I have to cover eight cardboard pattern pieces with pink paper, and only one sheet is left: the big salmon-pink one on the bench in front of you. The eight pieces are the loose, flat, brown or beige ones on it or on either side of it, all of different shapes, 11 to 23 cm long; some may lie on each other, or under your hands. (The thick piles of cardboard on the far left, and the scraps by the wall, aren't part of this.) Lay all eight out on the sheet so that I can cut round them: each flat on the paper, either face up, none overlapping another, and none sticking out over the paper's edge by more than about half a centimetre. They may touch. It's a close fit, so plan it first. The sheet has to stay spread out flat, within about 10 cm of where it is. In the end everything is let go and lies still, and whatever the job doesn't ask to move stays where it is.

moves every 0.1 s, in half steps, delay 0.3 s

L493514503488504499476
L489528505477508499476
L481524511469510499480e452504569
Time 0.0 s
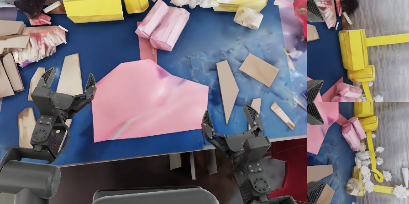C573 R558680307484529595599500516108e576654161 L448681334514526595599501485108e432672190

L481520511465510498490e448502588
L476518515466508501500
L477518516465506498500
L480522516463502497500
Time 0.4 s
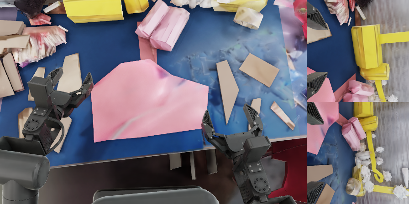C573 R558680307484529595599500516108e576654161 L447688334521544587598495479086e427673199

L479520517463500497500
L482520517462498499500e434454610
L474520517463496502500e409432600
L468530512456492504500e410420599
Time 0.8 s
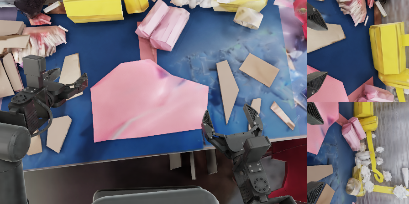C573 R558680307484529595599500516108e576654161 L444695334525566570597488477085e421672218

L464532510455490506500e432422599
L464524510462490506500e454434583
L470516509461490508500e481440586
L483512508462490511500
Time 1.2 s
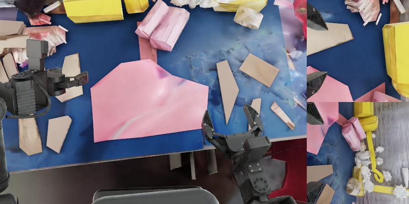C573 R558680307484529595599500516108e576654161 L443699336524580555597483481085e412664235

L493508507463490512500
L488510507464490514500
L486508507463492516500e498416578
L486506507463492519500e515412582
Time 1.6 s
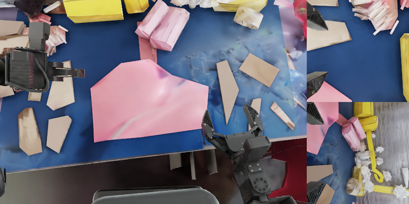C573 R558680307484529595599500516108e576654161 L439703337516593533599485493085e408652251

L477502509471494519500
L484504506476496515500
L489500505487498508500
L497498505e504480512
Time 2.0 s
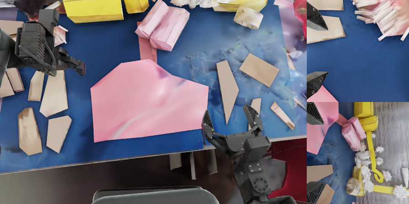C573 R558680307484529595599500516108e576654161 L437705337507599511600493501085e409639265

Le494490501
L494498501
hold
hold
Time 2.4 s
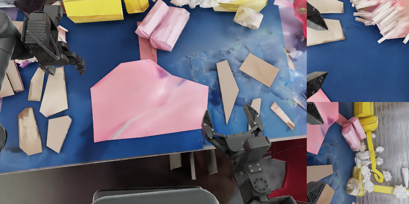C573 R558680307484529595599500516108e576654161 L436705338501600500600499502085e414632273

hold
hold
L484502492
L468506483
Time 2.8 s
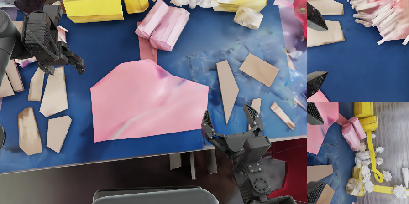C573 R558680307484529595599500516108e576654161 L435705338500600500600500502085e414632272

L472508484
L479508484e470486487
L479508484e467482488
L470506487
L483506493499498502500
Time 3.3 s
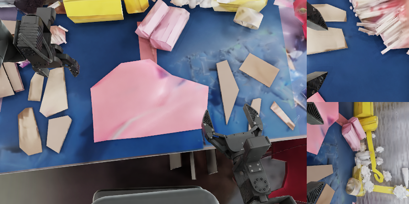C573 R558680307484529595599500516108e576654161 L431706336500600500600500503085e411632271

L490506493
L487508491e482482495
L488508492e480478494
L482504495
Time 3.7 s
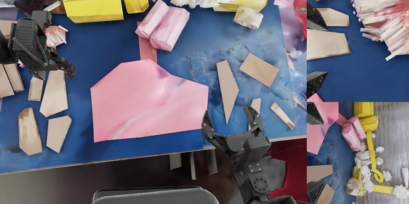C573 R558680307484529595599500516108e576654161 L427707334500600500600500503085e406629268

L489506495
L489508495
L490510493
L493508493e489490495
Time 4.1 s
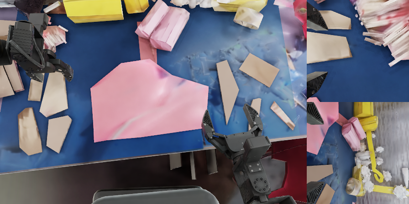C573 R558680307484529595599500516108e576654161 L425708333500600500600500504085e403627268

L496504495e491490496
L496500499
hold
hold
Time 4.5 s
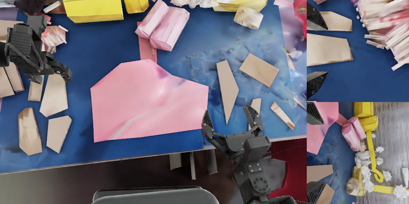C573 R558680307484529595599500516108e576654161 L424709332501600500600499504085e402626267

hold
L500506500500500500492
L500512500500500500492
L501516498500498500494
L499518497
L499514497
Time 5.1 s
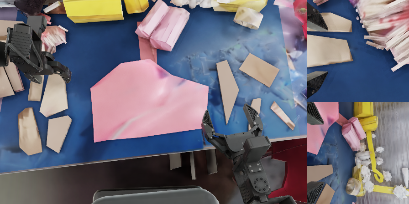C573 R558680307484529595599500516108e576654161 L424709332500600500600500503084e402626267

L501506498
Le496490502
Le496490502
hold
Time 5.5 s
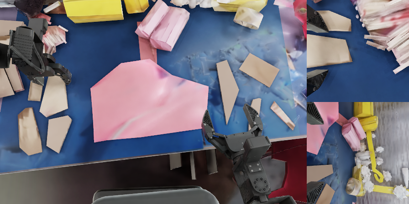C573 R558680307484529595599500516108e576654161 L424712332500600500600500504078e402627267

hold
hold
hold
hold
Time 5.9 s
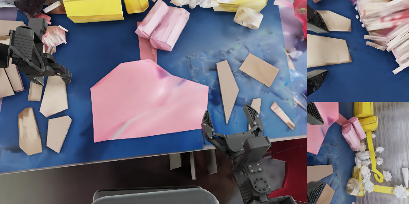C573 R558680307484529595599500516108e576654161 L424712332500600500600500505078e402626267

L502500501500500500477
L501498503500500500477
L501500503500500500482
L501504498500500500492
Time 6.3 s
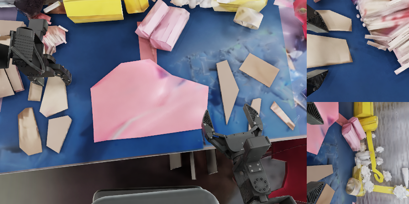C573 R558680307484529595599500516108e576654161 L424713331500600500600500504078e402626267

L501504496
L501506496
L499506494
L498506496
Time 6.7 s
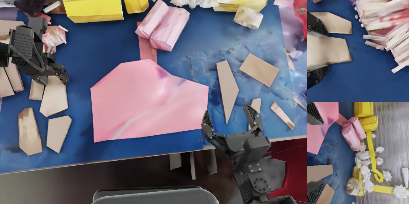C573 R558680307484529595599500516108e576654161 L424712332500600501600500504059e402625267

L498506496
L498506496
L498506496
L498506496
L498506496
L499506494
L499506494
L498506496
L498506496
L498506496498500499520
L499506494498500499520
L496504495499500502516
L497502498499500502507
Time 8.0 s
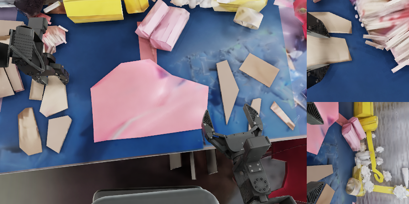C573 R558680307484529595599500516108e576654161 L424712332501600501600499504059e402625267

hold
hold
hold
hold
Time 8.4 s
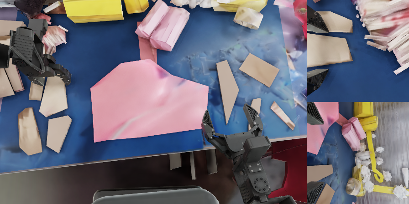C573 R558680307484529595599500516108e576654161 L424713331500600500600500504076e402626267

L500472500
L500448500
L499460504
L499486502
hold
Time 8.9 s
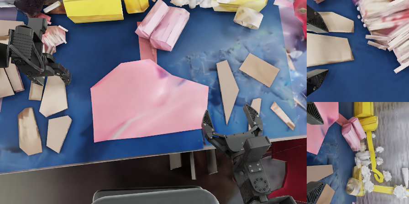C573 R558680307484529595599500516108e576654161 L424709331500600499600500505077e401625267

hold
hold
hold
L500504486500500500460
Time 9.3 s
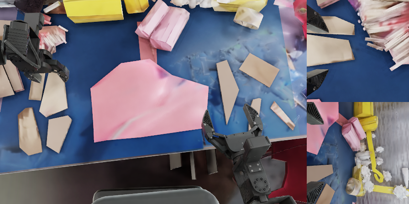C573 R558680307484529595599500516108e576654161 L424706332500600500600500504077e400623266

L498506477500500500460
L498508474500500500460
L502504479500498500472
L503508485500498500484
L501512488500500500492
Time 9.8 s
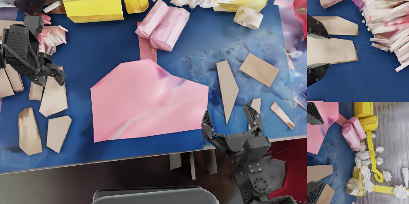C573 R558680307484529595599500516108e576654161 L423707329500600500600500504046e398624264

L500512493e493494496
L499512497e496494499
L497512501
L499508502
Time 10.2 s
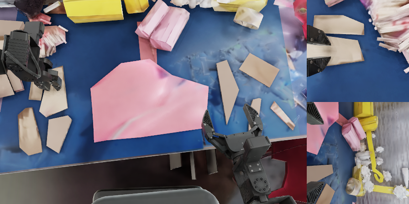C573 R558680307484529595599500516108e576654161 L424708326500600500600500504025e396625262

L502504501
hold
hold
hold
